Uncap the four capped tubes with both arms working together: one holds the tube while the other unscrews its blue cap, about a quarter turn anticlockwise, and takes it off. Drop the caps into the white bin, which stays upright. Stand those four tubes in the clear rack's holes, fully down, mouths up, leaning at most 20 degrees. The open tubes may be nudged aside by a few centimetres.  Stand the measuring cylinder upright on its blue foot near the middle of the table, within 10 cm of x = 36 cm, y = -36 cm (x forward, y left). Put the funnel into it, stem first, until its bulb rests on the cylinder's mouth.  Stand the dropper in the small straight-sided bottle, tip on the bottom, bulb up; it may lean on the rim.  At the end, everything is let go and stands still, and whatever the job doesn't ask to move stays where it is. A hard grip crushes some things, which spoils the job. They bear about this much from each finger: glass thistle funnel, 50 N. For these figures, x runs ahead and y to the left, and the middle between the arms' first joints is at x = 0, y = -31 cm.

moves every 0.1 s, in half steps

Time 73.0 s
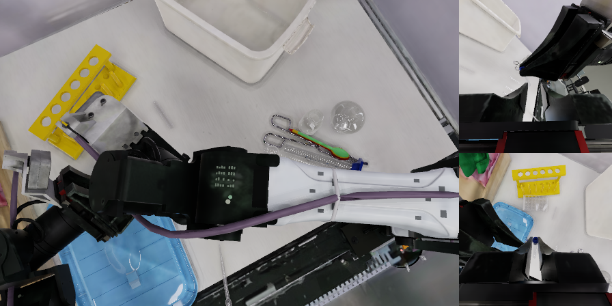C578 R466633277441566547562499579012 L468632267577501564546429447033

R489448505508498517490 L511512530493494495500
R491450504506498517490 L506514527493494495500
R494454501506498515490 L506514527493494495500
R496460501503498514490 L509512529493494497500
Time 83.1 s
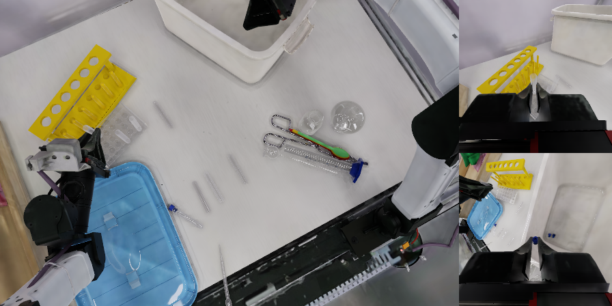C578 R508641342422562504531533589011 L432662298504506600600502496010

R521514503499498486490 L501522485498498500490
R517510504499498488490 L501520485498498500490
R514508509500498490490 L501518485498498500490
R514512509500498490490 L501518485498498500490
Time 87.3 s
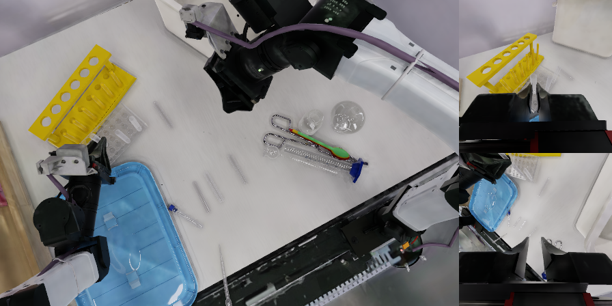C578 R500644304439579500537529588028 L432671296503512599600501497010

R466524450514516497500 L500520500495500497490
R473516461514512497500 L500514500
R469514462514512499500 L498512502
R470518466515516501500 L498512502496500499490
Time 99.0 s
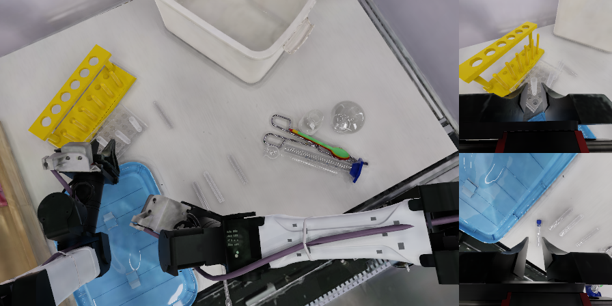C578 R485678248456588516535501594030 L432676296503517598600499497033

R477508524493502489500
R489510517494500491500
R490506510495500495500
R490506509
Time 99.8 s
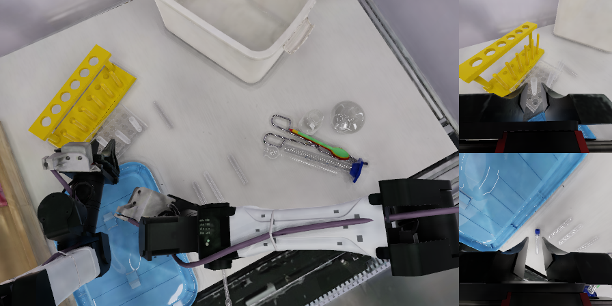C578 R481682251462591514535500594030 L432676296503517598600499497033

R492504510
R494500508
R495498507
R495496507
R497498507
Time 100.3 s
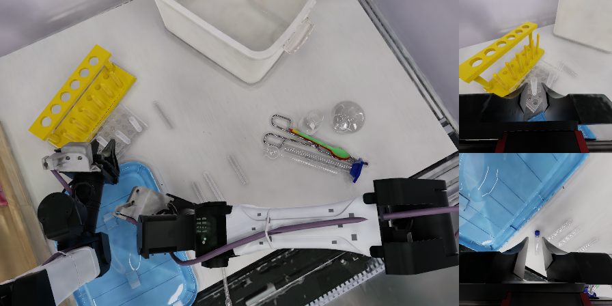C578 R480683251462592514535500594030 L432676296503517598600499497033

R497498507
R497498507
R497498503
hold
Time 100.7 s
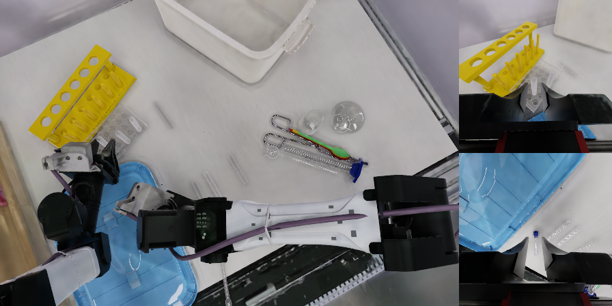C578 R480683252462592513536502593030 L432676296503517598600499497033

hold
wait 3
R498512502499500496500
R498520502
R499526504501502494500
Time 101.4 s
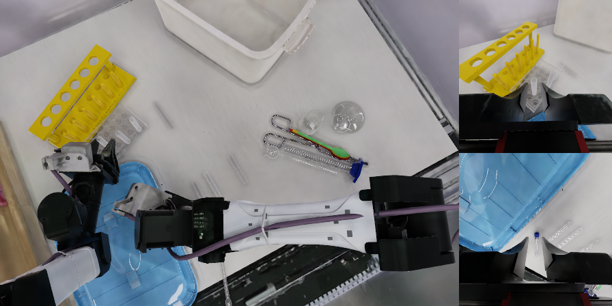C578 R479684252463592512536502593030 L432676296503517598600499497033

R503524505501502494500
R501520504501502494500
R499516504
R499512504
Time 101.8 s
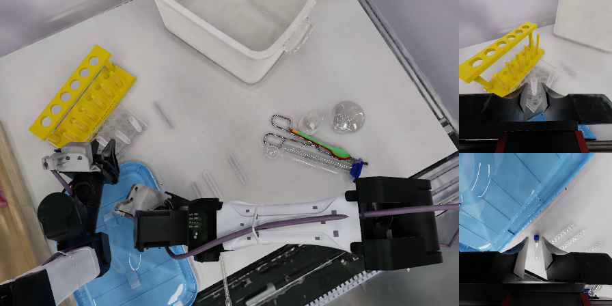C578 R479687252465593512536501593030 L432676296503517598600499497033

R503516505501502496500
R503518503501502496500
R503516503
R501512504
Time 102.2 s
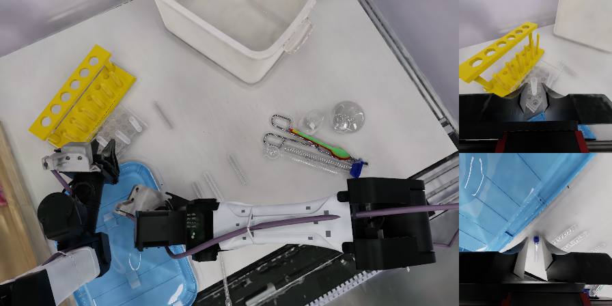C578 R480689252467594513536500593030 L432676296503517598600499497033

R501504504
R499502504
R499502504
R499502504
R499502504
R499502504
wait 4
R500500500500500500470
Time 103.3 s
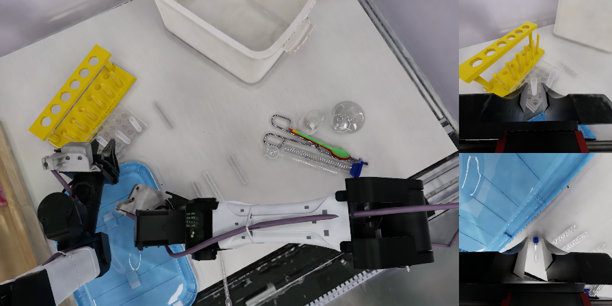C578 R480689252468594513536500593025 L432676296503517598600499497033

R500500500500500500470
R502500498500500500481 L500476484501504496500
R502500498500500500490 L501452467504508491500
R514480497496504499490 L513434448505518478500
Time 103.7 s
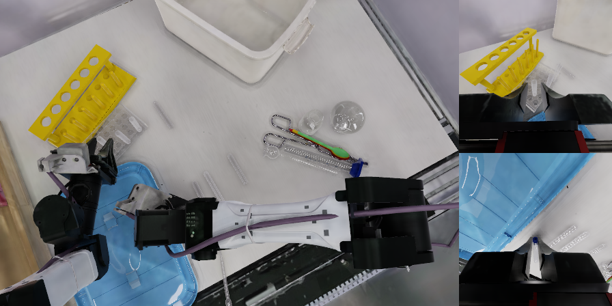C578 R480690252468594513536500593011 L432673296504515599600499497033

R528460498493510497490 L522434433503526467500
R556458504489516496490 L538458434495530458500
R584456509485522497490 L552482441488534456500
R602460514481524498490 L560496447486534456500
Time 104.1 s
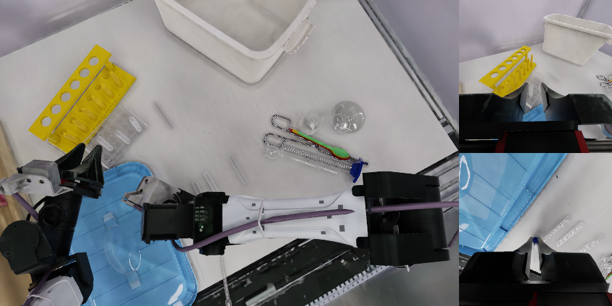C578 R484687254469594513541501591011 L432657289513505599599489488033

R576446518482524500490 L558502450484532456500
R537430518484520502490 L554502451482530459500
R510416518484516504490 L553498453483528461500
R504426509488512503490 L544502461484524467500
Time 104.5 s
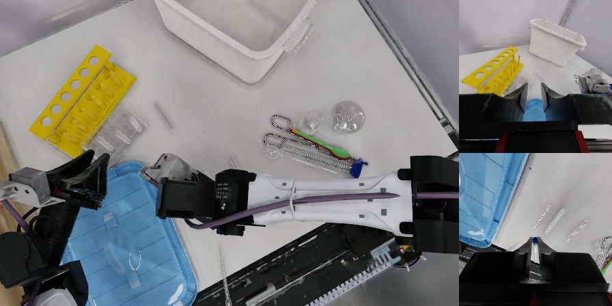C578 R490679260469594511553507585011 L439652284527502596593474474033

R495416507491510506490 L542506460482522467500
R494410508494508508490 L540506460480522466500
R486400511494508510490 L541502456479524464500
R490414510494506510490 L537502463480520468500
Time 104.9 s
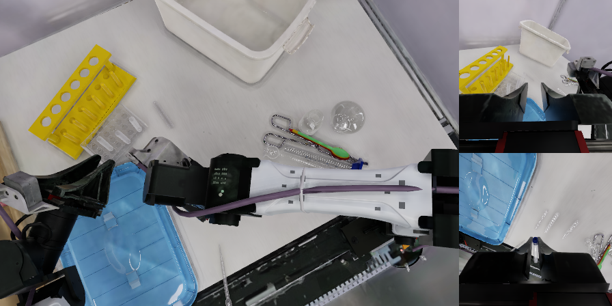C578 R485667263464592512556511582011 L443647280535499593587464467033

R490416510498506509490 L536504461480522468500
R492420508500504510490 L536506461478522466500
R482408510503502514490 L538502459477524464500
R486424511505502511490 L532504462479522470500
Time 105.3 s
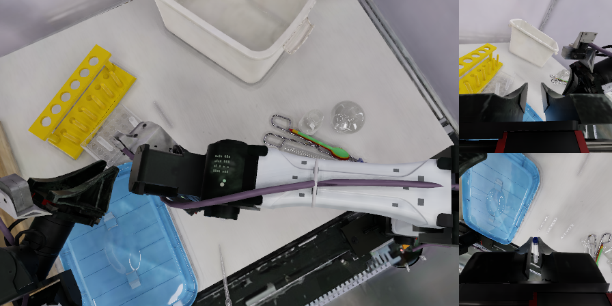C578 R480656266457589514557515581011 L447643277543497590579454460033

R485426516509502512490 L532502462479522470500
R482430521515502513490 L530500462476524468500
R475422524520502516490 L532494460476526467500
R478436521517500512490 L527498465479522470500
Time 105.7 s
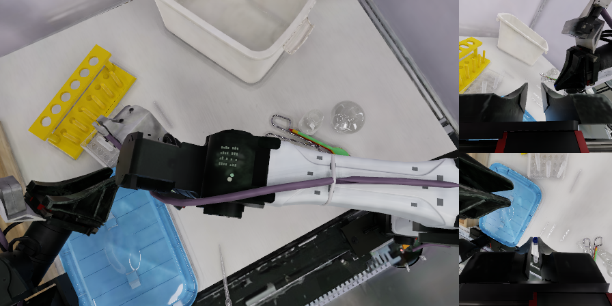C578 R475644269448583520557516581011 L451640273551496586570444455033

R476438522522498514490 L527492465479524470500
R472444523525498513490 L527484465478526468500
R470444523528496514490 L527478465481528470500
R458434524535496521490 L531466466482530467500
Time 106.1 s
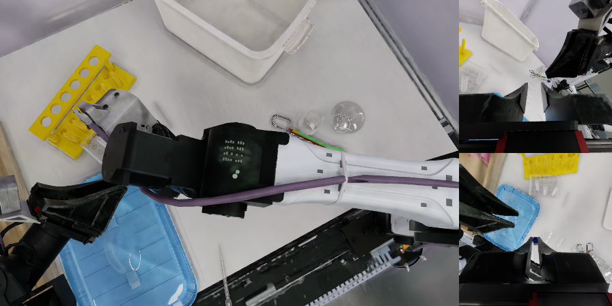C578 R470636273443577528557512581011 L454638269559495580557432453033

R451426528541494526490 L536458467484534467500
R453434521536494523490 L527464475486528473500
R453436519534494523490 L536472496486528474500
R455442519532496523490 L544480514484528475500
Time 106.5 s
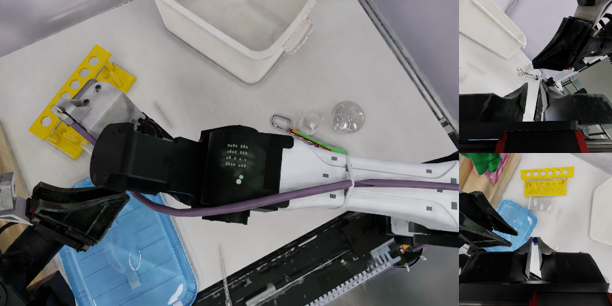C578 R465629277436568537555506584011 L458632265567490574545426449033

R466456512527496518490 L537490518485522479500
R474468504520496514490 L538496522486516485500
R483480498512496508490 L530498524490506490500
R490488494507496505490 L529498530490504492500
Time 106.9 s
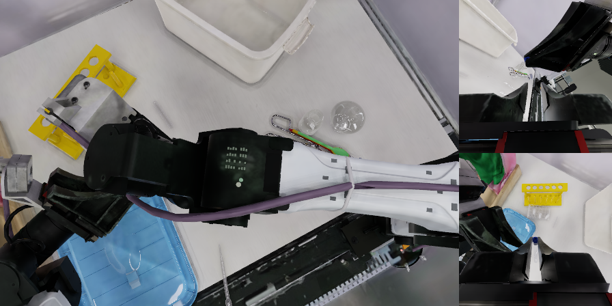C578 R462625279432560542554502584011 L465629268574487566534423446033

R494490493505498503490 L524502533490500492500
R494492493505498503490 L511508532488496492500
R494492493 L507514531488494492500
R494494493 L507516529487494495500
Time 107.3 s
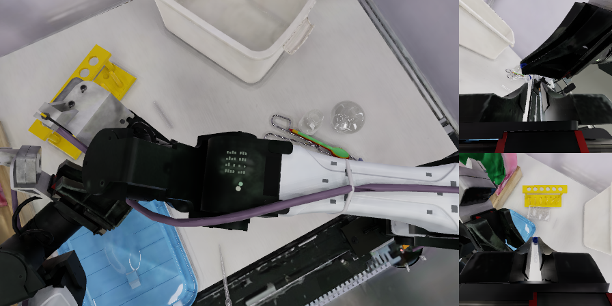C578 R461624279431558543553501585011 L468627270575486565533423445033

R497496497 L509516531487496495500
L509516531487496495500
L509516531488496494500
L506516527488496494500
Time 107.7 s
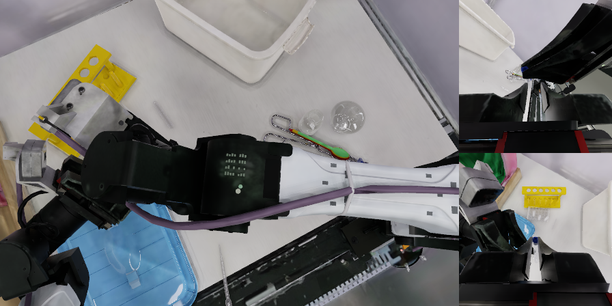C578 R461624279431558544553499585011 L469627272574486566533422446033

L505516523489496496500
R499500494 L503516520489498496500
R499500494 L502514516489498496500
R499500494 L501512514491498496500
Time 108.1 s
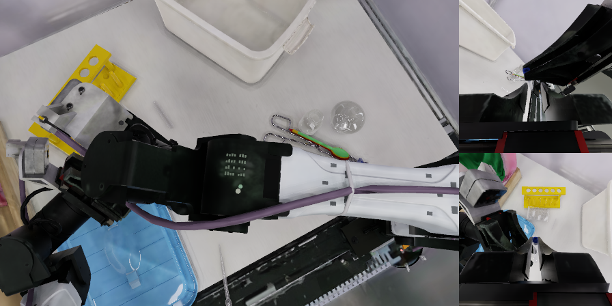C578 R461624279431558544553499585011 L470628273574486566533422447033

R499500496 L501514514491498496500
L501514512491498498500
L498514509491498498500
L499508504
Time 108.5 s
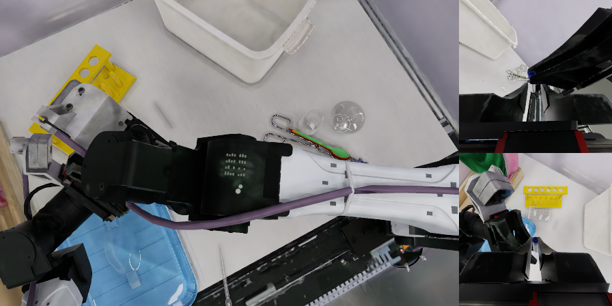C578 R461624278431558543553500585011 L470629275573488567532419450033

hold
hold
hold
hold
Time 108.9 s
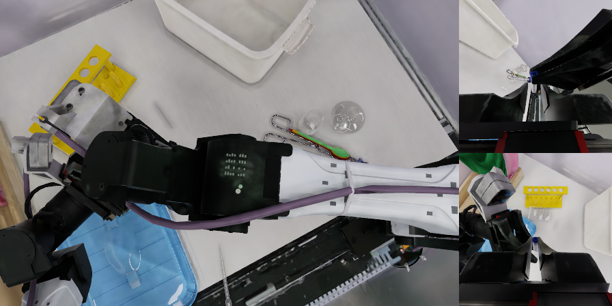C578 R461624278431558543553500585011 L470630275573488568532419451033

hold
L500498498502502502466
L500498498502502500466
L502498498502502500478
